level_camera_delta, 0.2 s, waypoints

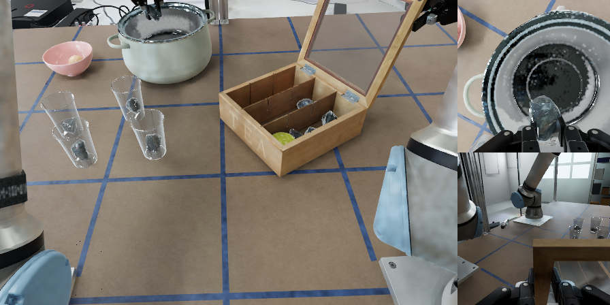R 333 294 621, -80 29 -52, -55 0 84, 24. L -203 366 860, 0 100 0, 84 0 54, 26. Camera 534, -2 71 70, 100 3 0

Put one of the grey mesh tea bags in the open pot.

R500500500500500500476 L497499502500500500474
